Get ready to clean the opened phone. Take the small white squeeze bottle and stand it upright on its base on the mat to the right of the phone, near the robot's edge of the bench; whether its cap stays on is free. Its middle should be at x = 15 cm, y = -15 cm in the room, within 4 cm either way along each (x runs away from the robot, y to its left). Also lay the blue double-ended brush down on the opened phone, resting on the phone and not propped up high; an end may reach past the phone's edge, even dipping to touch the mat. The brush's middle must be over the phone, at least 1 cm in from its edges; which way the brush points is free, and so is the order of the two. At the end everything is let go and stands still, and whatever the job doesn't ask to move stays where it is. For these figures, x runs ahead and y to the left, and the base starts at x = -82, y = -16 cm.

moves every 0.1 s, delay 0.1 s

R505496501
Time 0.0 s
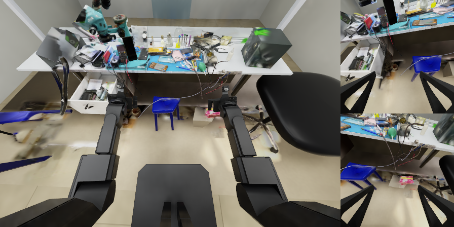C560 R567633347506555584599486502099e577609230 L431629350489551585598518502099e428608232

R509490504499501501500
R525478508498503503500
R538464513499504504500
R549449521501505504500
R550446521500505504500
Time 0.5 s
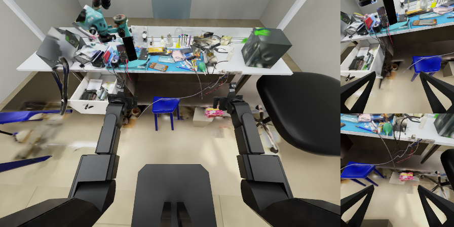C560 R576629348504562579600492501099e581607233 L431629350489551585598518502099e428608232

R547451518500504504500
R542455516500504504500
R531468512500504502500
R520477510501502502500
R507490505
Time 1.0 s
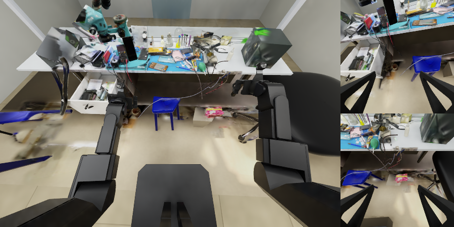C560 R595610354504564577600499495099e591602242 L431629350489551585598518502099e428608232

R506496503
R504497502
R503496503
R503496503
R502496502
R502497501
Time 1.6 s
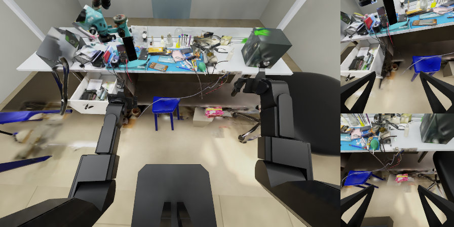C560 R596609355504564576600500495099e592601243 L431629350489551585598518502099e428608232

hold
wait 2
B505500499
B510500498
B515499498
B519499498
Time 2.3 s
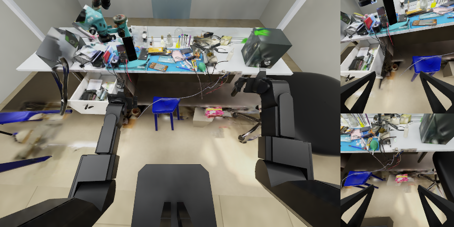C560 R597609356504564576600500495099e592601244 L431629350489551585598518502099e428608232

B520499498
B520499497
B520499497
B520498497
B520498498
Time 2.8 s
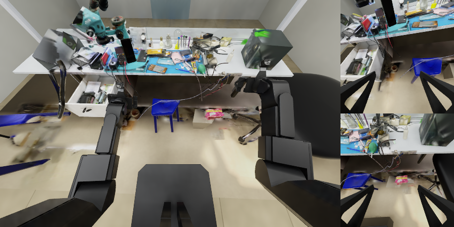C561 R602609355504564577600500495099e598601243 L437629349489551585598518502099e433608231

B520498498
B520498498
B520498497
B520498497
B520498497
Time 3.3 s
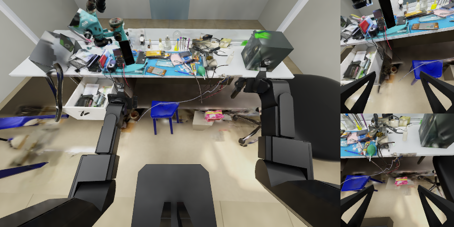C560 R600606356504564577600500495099e596598244 L435626351489551585598518501099e431605233

B520498498
B520498498
B521498498
B521498497
B521498497
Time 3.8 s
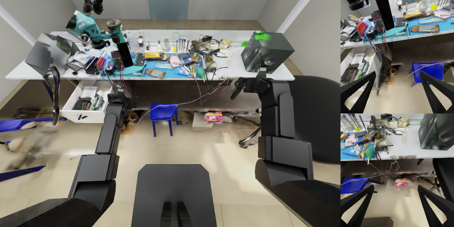C561 R599606356504564577600500495099e595598244 L434627350489551585598518502099e430606232

B520498497
B520498497
B520498498
B520498498
B520498498
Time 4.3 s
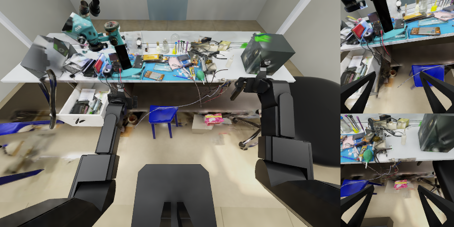C560 R596605361504564577600500495099e593597249 L431626355489551585598518502099e428605237

B520498497
B520498497
B520498497
B520498497
B520498498
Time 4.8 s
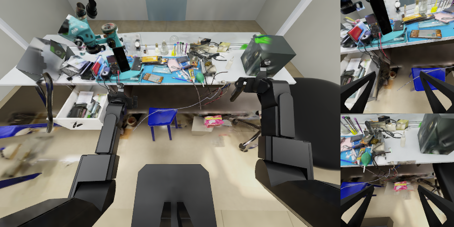C561 R596604363503564577600500496099e594596251 L431624355488551585598518503099e429603237

B520498498
B520498498
B520498497
B521498497
B521498498
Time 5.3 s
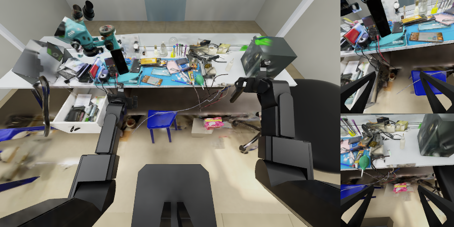C560 R601607358503564577600500495099e597599246 L436628351488551585598518502099e433607233

B521498498
B520498498
B520498497
B520498497
B520498497
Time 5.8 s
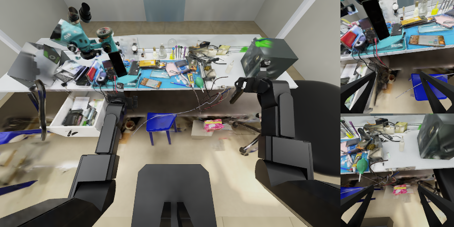C560 R601607355504564577600500495099e597599243 L436627350489551585598518502099e432606231

B520498497
B520498498
B520498498
B520498498
B520498497
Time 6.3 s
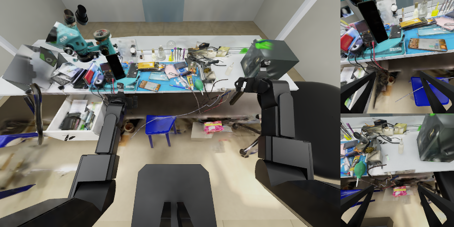C560 R600605357504564577600500495099e596597245 L435626351489551585598518502099e431605233

B520498497
B520498497
B520498498
B521498498
B521498498
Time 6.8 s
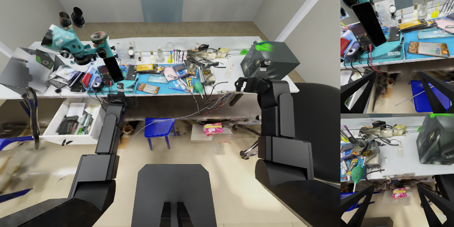C560 R600607356505564576600500494099e596599244 L435627352490551585598518501099e431606233

B521498497
B520498497
B520498497
B520498498
B520498498
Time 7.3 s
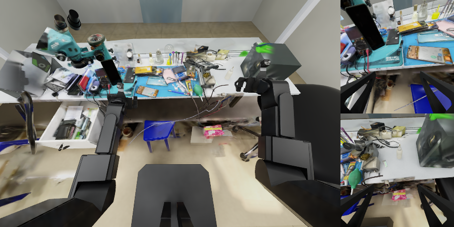C560 R600607357504564577600500495099e596599245 L435627351489551585598518502099e431606233

B520498498
B520498497
B520498497
B520498497
B520498497
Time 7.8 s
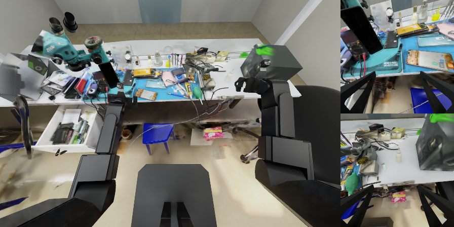C560 R601604356505564576600500494099e596596244 L436625352490551585598518501099e431604233

B520498498
B521498498
B521498498
B521498497
B520498497
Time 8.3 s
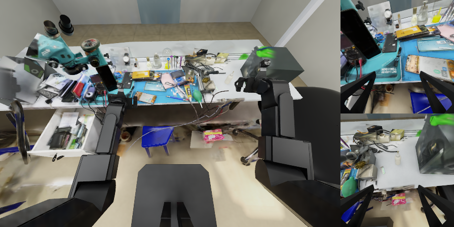C560 R600606358504564577600500495099e596598246 L435626353489551585598518502099e431605234

B520498497
B520498498
B520498498
B520498498
B520499497
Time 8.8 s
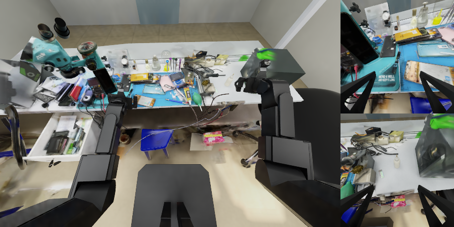C560 R602608357503564577600500496099e599600244 L437628350488551585598518502099e434607232

B520499497
B520498497
B516498498
B511498499
B506499500
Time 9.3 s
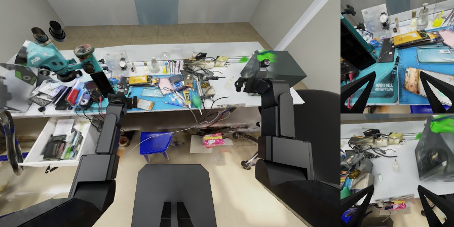C560 R599605354504564576600500494099e594597242 L434626350489551585598518501099e430605231

hold
hold
hold
L505501500499503501460
L510501500498506502460
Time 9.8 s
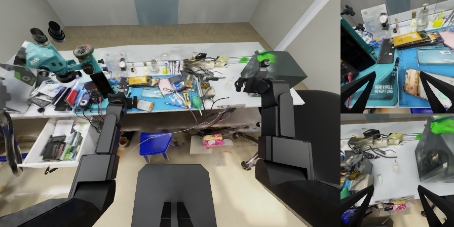C561 R600607357504564577600500495099e596599245 L435628351489552585598518502092e431606233

L520502499495513504460
L528503498492519506467
L533501499492523508483
L536495503493524508495
L537494504493524508500
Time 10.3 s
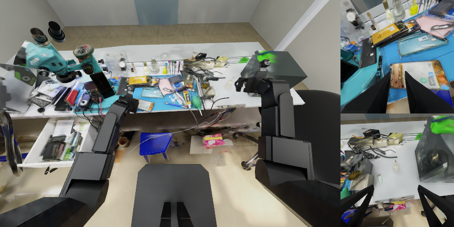C561 R600607357504564577600500495099e596599245 L449632348509564577592524469031e425604236

L537497502493525507500
L536501501492525507500
L533506501491523509500
L533506501491523509500
L535506500490524508500
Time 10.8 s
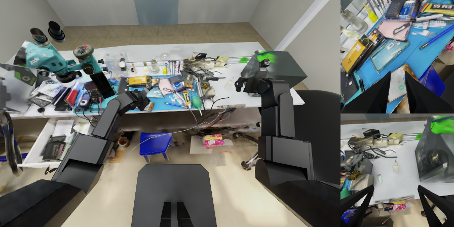C561 R600607357504564577600500495099e596599245 L469631348531576557565527429031e420598251

L533506501490523508500
L534506502490523508500
L537507501490523507500
L541507500490523507500
L539508499489523508500
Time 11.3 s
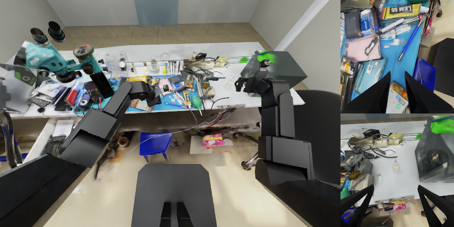C561 R600607357504564577600500495099e596599245 L487633347538588527523519405031e425588273

L538508499489524508500
L535507501490522508500
L531507501491520509500
L521506500492513506500
L512506500494508505500
